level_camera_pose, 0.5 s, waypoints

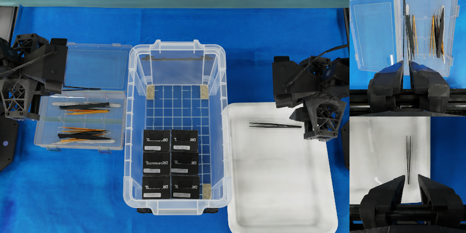R 236 657 216, -23 97 1, 5 0 100, 20. L -245 628 256, 30 95 10, -5 12 -99, 7. Camera 766, -1 95 30, 100 1 0
R559664304477597501505500600020 L439657314530595510495512401007

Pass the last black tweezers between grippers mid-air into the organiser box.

R562673303480598502504499600020 L438664314530595505497506400000
